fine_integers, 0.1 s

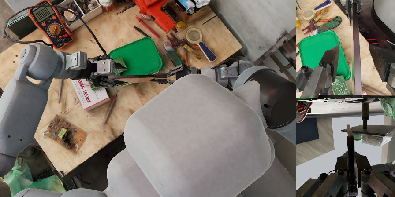R 242 -106 174, 58 82 -3, -82 58 0, 9. L 295 -36 229, -40 -58 -71, -82 57 -1, 43. Camera 52 57 1368, 12 -9 -99, -61 -79 0
24222,-10552,17399,-7590,14673,7367,861,29517,-3579,22855,11120,-21418,4655,4335

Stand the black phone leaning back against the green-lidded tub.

24240,-10442,17685,-7577,14598,7376,0,29072,-3951,22350,11101,-21404,4615,4301
